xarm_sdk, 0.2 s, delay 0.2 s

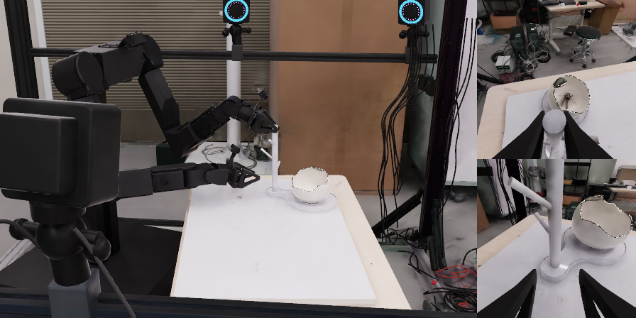R 511 44 101, 76 62 -18, 64 -77 3, 45. L 566 99 261, 90 9 -42, 10 -99 1, 20. Camera 1081 -1664 819, -32 88 -34, 94 34 0
right.set_servo_cartesian([510.8, 43.6, 101.4, 171.8, -79.6, 47.6])
right.set_gripper_position(384)
left.set_servo_cartesian([566.1, 98.9, 261.1, 178.2, -65.2, 7.5])
left.set_gripper_position(168)

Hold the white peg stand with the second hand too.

right.set_servo_cartesian([531.9, 63.9, 97.0, 171.5, -79.5, 48.4])
right.set_gripper_position(394)
left.set_servo_cartesian([566.0, 99.7, 260.4, 179.1, -64.9, 6.1])
left.set_gripper_position(0)
